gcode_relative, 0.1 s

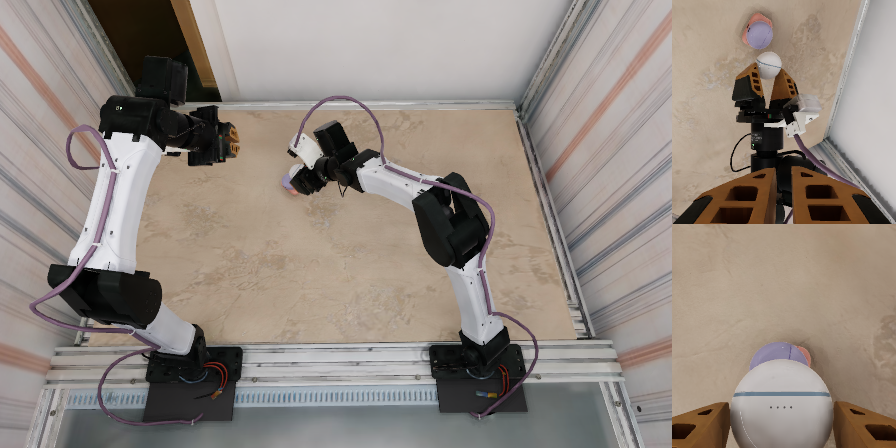R 444 82 95, 41 62 -67, 84 -54 2, 49. L 353 195 314, 45 -42 -79, 87 0 49, 3. Camera -174 0 939, 49 0 -87, -1 -100 0

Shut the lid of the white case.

T1 G91 G1 X4.3 Y7.5 Z-0.4 A0.8 B-0.7 C0.5 S7.8
T2 G91 G1 X0.0 Y0.0 Z0.0 A0.0 B0.0 C0.0 S3.6
